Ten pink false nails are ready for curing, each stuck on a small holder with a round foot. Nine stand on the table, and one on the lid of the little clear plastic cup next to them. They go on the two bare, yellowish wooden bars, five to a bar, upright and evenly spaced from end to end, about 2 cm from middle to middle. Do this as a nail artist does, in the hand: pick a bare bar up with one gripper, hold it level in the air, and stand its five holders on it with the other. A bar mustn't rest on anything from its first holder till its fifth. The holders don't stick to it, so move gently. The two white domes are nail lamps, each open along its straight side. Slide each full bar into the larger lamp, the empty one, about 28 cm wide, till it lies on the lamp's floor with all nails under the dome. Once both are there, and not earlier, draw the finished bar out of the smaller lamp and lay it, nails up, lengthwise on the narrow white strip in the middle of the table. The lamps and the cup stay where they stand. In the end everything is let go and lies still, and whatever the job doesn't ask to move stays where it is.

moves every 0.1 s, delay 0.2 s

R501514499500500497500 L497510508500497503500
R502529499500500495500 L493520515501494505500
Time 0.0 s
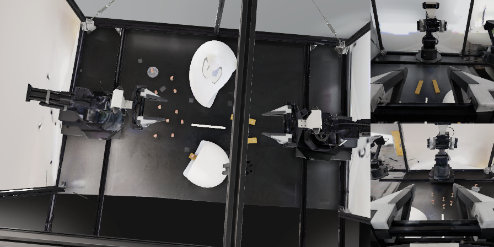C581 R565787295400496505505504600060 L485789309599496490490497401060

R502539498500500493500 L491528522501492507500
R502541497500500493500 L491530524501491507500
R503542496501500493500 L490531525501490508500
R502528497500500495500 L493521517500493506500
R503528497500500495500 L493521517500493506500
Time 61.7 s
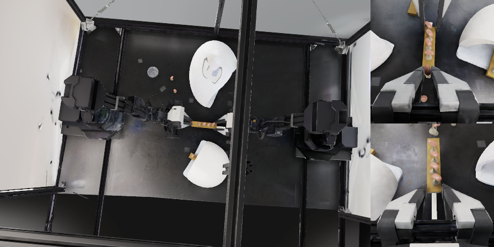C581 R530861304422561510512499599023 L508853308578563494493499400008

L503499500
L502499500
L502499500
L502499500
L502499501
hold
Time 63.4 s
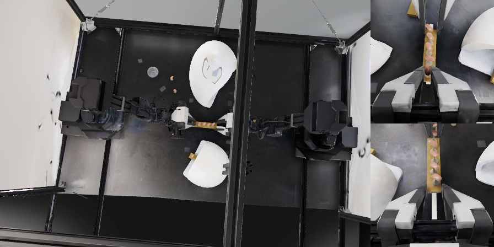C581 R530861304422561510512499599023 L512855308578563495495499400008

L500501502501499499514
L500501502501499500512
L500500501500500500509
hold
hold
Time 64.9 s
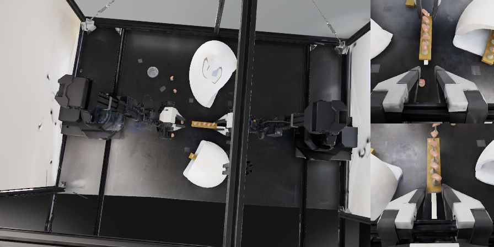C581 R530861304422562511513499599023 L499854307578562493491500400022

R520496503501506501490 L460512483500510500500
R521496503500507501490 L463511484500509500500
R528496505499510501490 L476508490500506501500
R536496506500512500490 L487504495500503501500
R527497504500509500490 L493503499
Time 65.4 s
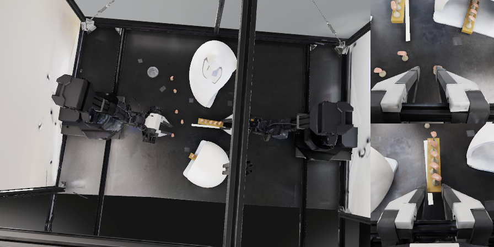C581 R538860306423561518521499598023 L486858300577562484479500402023

R529498507500510500490 L494503499
R535500511500513500490 L495503500
R539500514500514500490 L494503500
R539501516500513500490 L495503500
R538503522500512499490 L497501499
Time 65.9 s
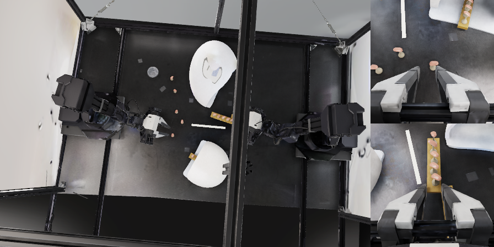C581 R551859309426560531537499593022 L484858299577562483477501403023

R537505525500512499490
R527505521500509499490
R524506524500509499490
R524508529500509499490
R521507524500508499490
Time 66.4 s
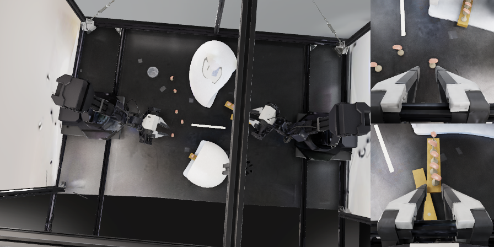C581 R564859318432560542552498586022 L483858299576562482477500403023

R514509526500508499490
R509511528499507498490
R501511533499506498490
R490508532499504498490
R482507525
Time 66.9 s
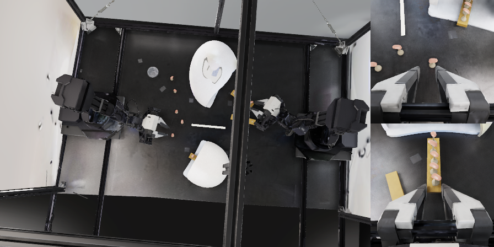C581 R569861330437559550561499579022 L483858299576562482477500403023

R481507519
R483506515
R491506509
R493505508
R494506507
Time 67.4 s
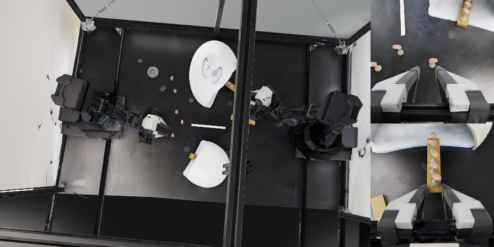C581 R562862339438560551563499578023 L483858299576562482477500403023

R493505508
R494505508
R495505507
R495505507
R495504507
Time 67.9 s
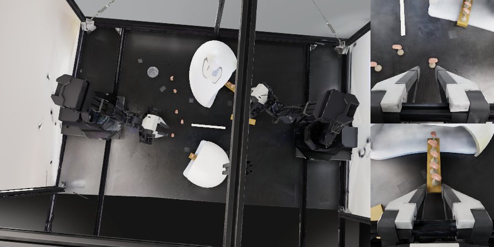C581 R559862341438560551563499578023 L483858299576562482477500403023

R497504506
R499504504
R501504503
R502505502
R502504502
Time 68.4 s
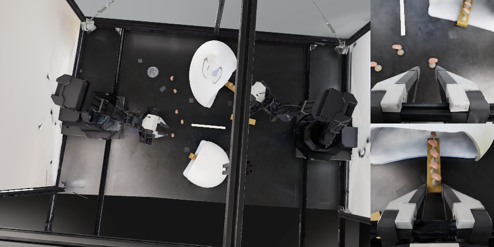C581 R557863343438560550563499578023 L483858299576562482477500403023

R501503502
R501502502
R500502501
hold
hold
hold
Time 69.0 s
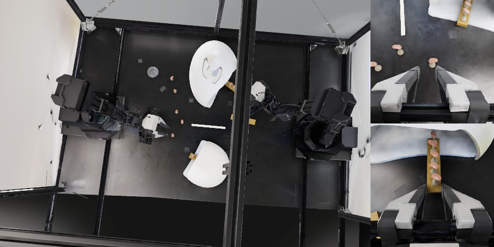C581 R557863343439561550563499578023 L483858299576562482477500403023

hold
R498500502
R495500504
R495501504
R495500504
R494500504
R494500504
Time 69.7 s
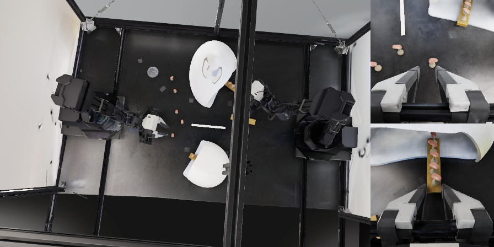C581 R556864344439561551563499578023 L483858299576562482477500403023

R494500504
R494501505
R494500505501500501490
R494500505
R493499505
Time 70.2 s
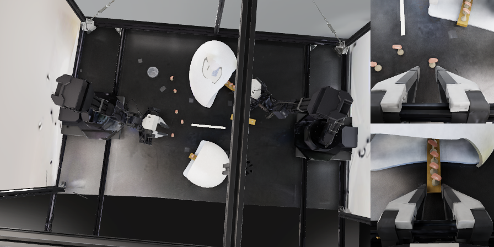C581 R553864346439561550563499578023 L483858299576562482477500403023

R493499505
R493499505
R493499505
R494499504
R494499505
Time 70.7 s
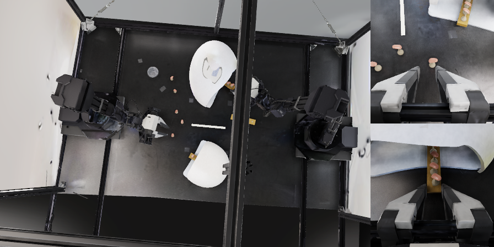C581 R551864348438560551563498578023 L483858299576562482477500403023

R494500505
R494499505
R493499505
R493499505
R494499505
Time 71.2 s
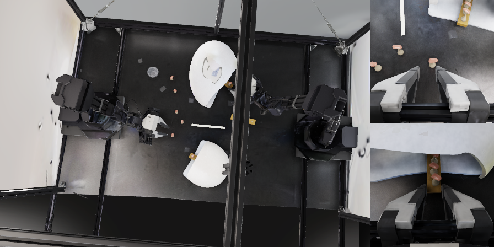C581 R548865350439560551563498578023 L483858299576562482477500403023

R493499505
R493499506
R494499504
R493498505
R492499505
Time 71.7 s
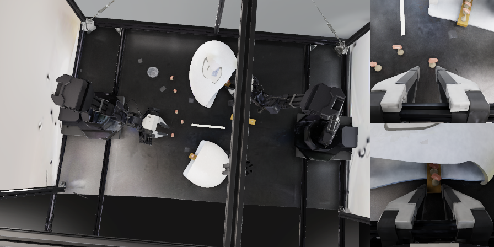C581 R546865352439560551563498578023 L483858299576562482477500403023

R493498505
R494498505
R493498506500501501490
R493498506
R493499505
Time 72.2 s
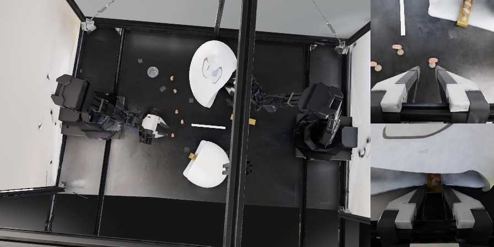C581 R543865354439560551563498578023 L483858299576562482477500403023

R494500505
R495501504
R496501503
R498502502
R500504501
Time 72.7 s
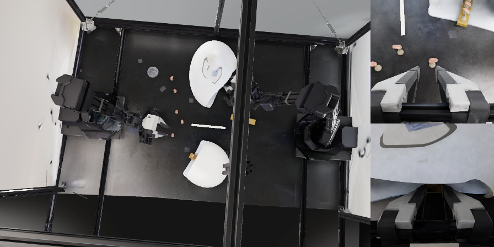C581 R541866355439560551563499578023 L483858299576562482477500403023

R500500500
R500500500
R500499500
R501499499
R502498499
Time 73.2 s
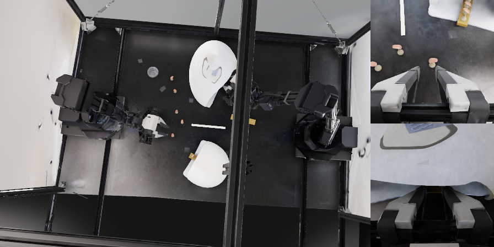C581 R540866356438559551563498578023 L483858299576562482477500403023

R502496499
R502497499
R501497499
R501496499
R501496499501500501514
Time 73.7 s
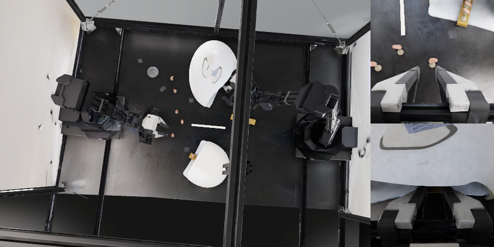C581 R540866356438560551563499578023 L483858299576562482477500403023

R501497499500500501512
R501497499500500501509
R500496500
R500497500
R500498500
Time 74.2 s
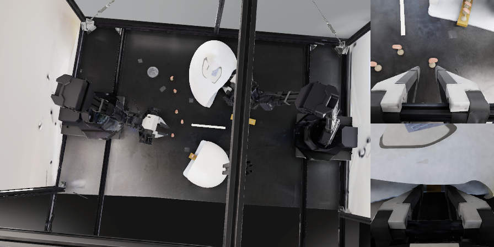C581 R540866356439560551563498578033 L483858299576562482477500403023

R508495494
R516493487
R524490480
R527489475
R523492476
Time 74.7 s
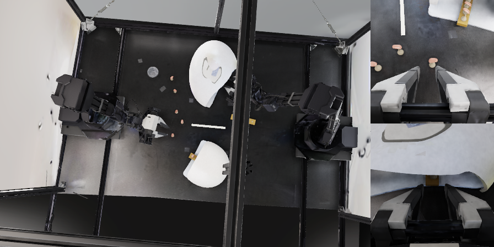C581 R544864354439560552563499577033 L483858299576562482477500403023

R522496473500496500500
R522499469500492499500
R522500467500490499500
R521502464500489499505
R521503462500488499505
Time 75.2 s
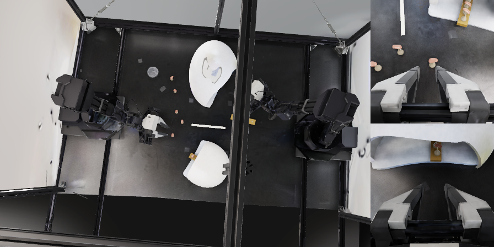C581 R555860343436559549560499580033 L483858299576562482477500403023

R520504461500487499500
R521504461500487499500
R521504460499487499500
R520505463499488498500
R514506474499492498500
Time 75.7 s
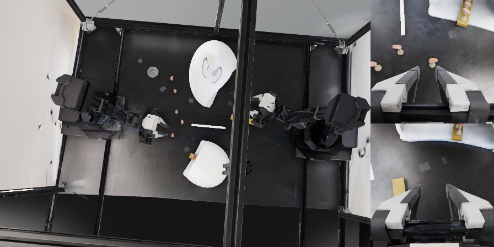C581 R564860327428559537545499589038 L483858299576562482477500403023

R512506478499493498506
R512505480499494498506
R512505481500494498500
R511506483500495498500
R509506486500495498500
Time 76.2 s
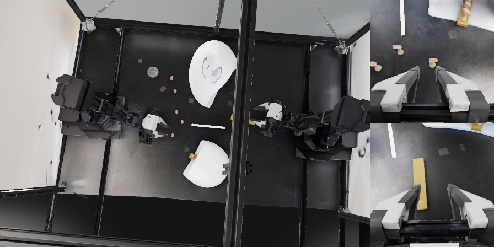C581 R569860316425559528534499594043 L483858299576562482477500403023

R508506488499496498500
R508506489499497498500
R507505489499497498500
R507505489499497498500
R508506491500497498500
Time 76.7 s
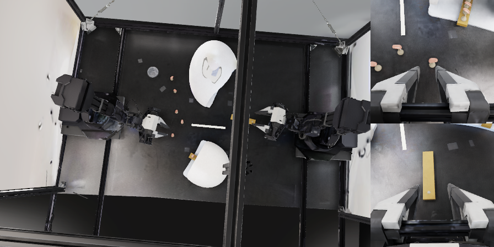C581 R572860312423559524529499596043 L483858299576562482477500403023

R506506494
R505506497
R505507497499499497500
R505508497499499496500
R505508498499500497500
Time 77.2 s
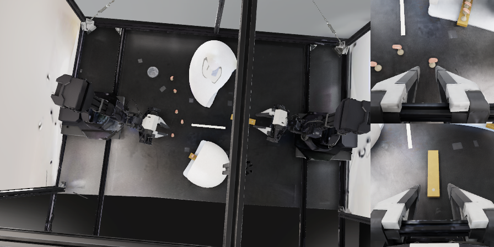C581 R573859309422558522526499596043 L483858299576562482477500403023

R504507499
R504506499
R502503499
R502502500
hold
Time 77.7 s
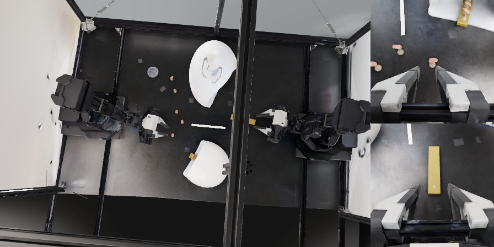C581 R573861309423560521526499597043 L483858299576562482477500403023

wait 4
R498506500 L505503496500501500500
R496511501 L510506491499502500500
R494513502500500500500 L515508490
R492512503 L518509491
R493510503 L516508493
R493506503 L513506495
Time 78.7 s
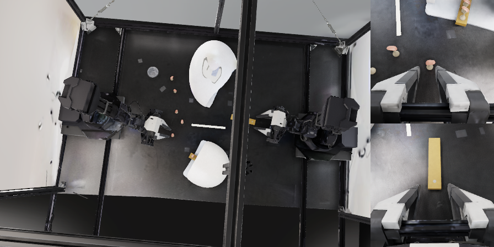C581 R574865309424562521526499597043 L485861297575563481476500403023

R494502502 L509503497
R497501501 L506501498
R498501501 L504499498
L505498498
R499501501501500499460 L505498498500501499476
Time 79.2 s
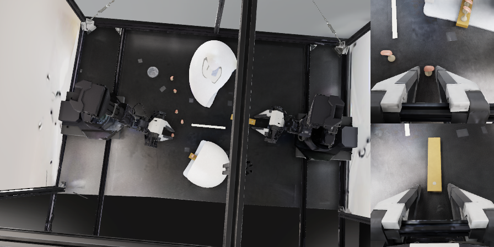C581 R572867309423561521526500597043 L488864296575563481476500403023

R499501501501500499460 L504498499500500499476
R499500501501501499470 L503498499500500499486
R499501501501500499478 L502499500500500499486
R500501501500500499478 L501499499500501500486
R499500501500500500478
